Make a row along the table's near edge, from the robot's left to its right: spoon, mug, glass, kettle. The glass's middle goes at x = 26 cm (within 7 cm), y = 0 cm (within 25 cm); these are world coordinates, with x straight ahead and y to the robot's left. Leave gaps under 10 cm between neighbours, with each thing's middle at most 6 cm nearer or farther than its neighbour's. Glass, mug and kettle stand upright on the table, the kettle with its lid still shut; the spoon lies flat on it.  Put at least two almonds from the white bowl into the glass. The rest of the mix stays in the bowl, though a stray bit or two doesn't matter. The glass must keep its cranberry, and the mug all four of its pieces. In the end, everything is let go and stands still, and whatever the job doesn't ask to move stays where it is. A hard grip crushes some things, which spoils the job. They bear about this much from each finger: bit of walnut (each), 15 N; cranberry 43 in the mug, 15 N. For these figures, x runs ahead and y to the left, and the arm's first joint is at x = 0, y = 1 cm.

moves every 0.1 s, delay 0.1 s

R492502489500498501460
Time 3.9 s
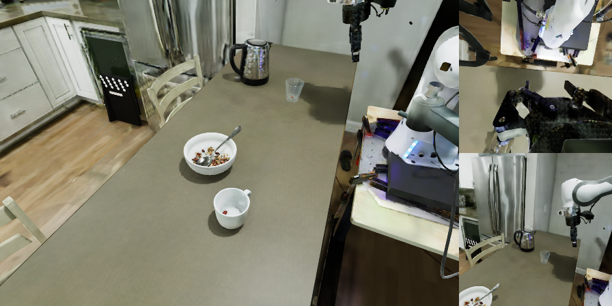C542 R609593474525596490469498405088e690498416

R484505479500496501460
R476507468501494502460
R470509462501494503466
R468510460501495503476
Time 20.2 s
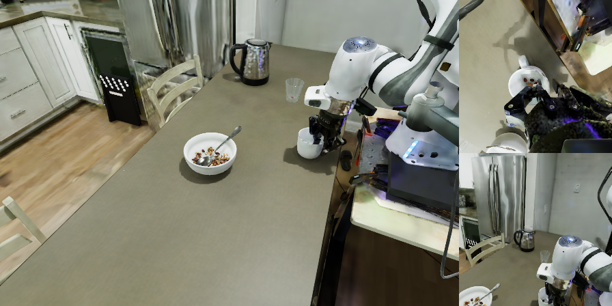C542 R574643415497600509546509412034e650491425

R484495496
R488497497
R493499499
R498500500
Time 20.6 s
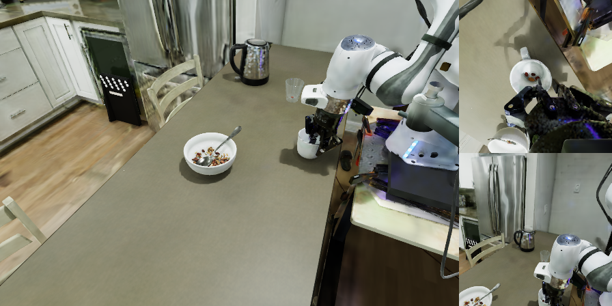C542 R570642414495599509546510412034e649491425

hold
hold
R502500500
R502499500
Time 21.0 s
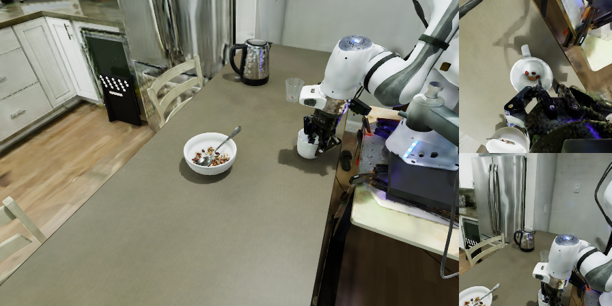C542 R569642414495600508548510413034e648491425

hold
hold
R502499500
R502499500
R502499500
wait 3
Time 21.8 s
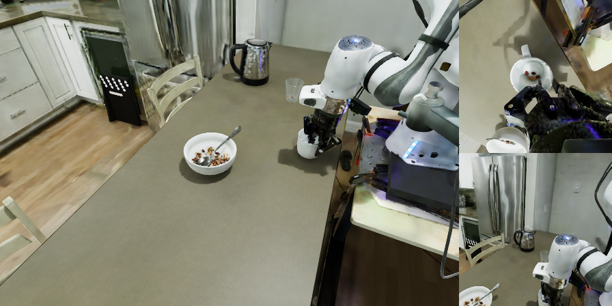C542 R569642414495600508548509413034e648491425

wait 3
R502486499501499499500
R502472498502499497500
R495454497503497495500
R486440496503496495500
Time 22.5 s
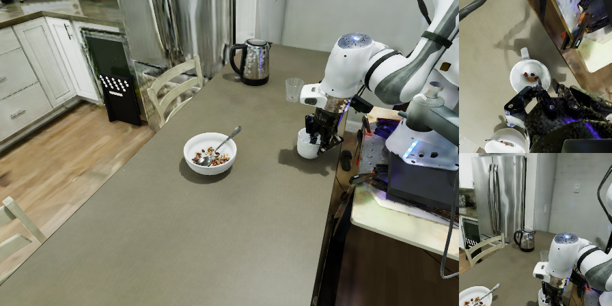C542 R571639414499600509548508413034e651491425

R471447497503495495500
R461461498502495495500
R453481499502496494500
R448496501502497493500
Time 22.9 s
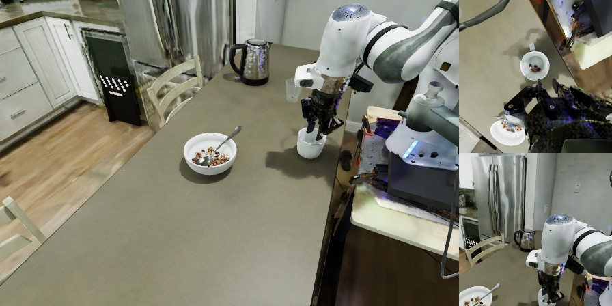C542 R566625412502599512553509415034e660491424

R443506504502497492500
R439512505503497492500
R437513506503497492500
R436513506503497493500
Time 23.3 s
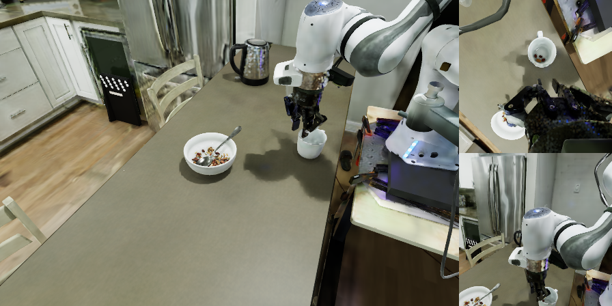C542 R553621411507599513557507418034e647491426

R436512506503497493500
R436512507503497493500
R436511507504497493500
R435512508504497494500
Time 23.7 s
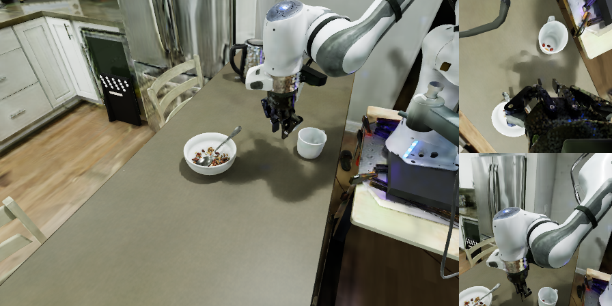C542 R538622410512598515560504420034e630495427

R435512508504497494500
R435513508504497494500
R435514507504497494500
R436514507504497494500
